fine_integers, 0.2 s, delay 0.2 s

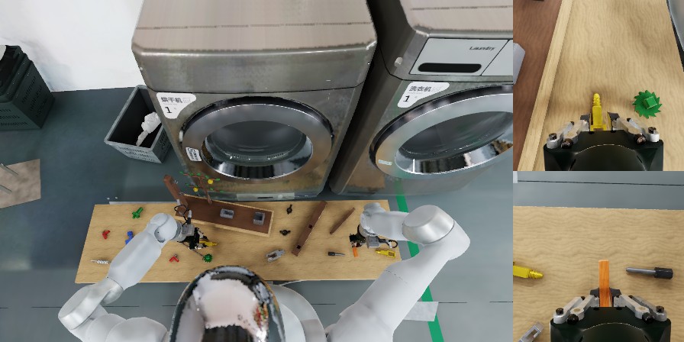R 364 -454 150, -8 0 -100, -3 100 0, 13. L 400 199 144, 2 -40 -92, -100 3 -4, 24. Camera 41 -41 1491, 47 1 -88, -3 -100 -2
36381,-45437,15046,386,-30626,-49,1350,39988,19852,14364,19679,-20441,4541,2393

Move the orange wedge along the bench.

36664,-39402,17891,-762,-30186,-748,0,39352,15620,17869,18607,-21875,6681,2431
